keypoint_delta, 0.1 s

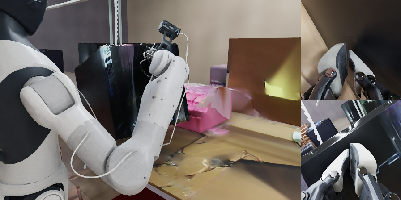R 8 36 952, -19 -19 96, 85 47 26, 0. L -171 385 1178, 91 26 -31, -3 -72 -69, 0. Camera 451, 0 24 97, 100 1 0

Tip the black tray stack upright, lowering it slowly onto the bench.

R501516492498496498497497498 L503491491500502499500502499
